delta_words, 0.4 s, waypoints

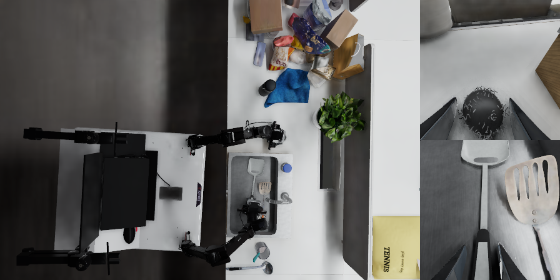R 273 1983 -382, 7 68 73, 99 1 -11, 40. L 455 1988 -15, 89 42 -18, -20 0 -98, 66. Camera 2000, 1 100 -1, 100 -1 0

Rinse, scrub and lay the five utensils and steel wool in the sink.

R left 1 down 7 near 3 tipnear 1 cw 1 close 1 L up 1 away 1 ccw 1 open 1
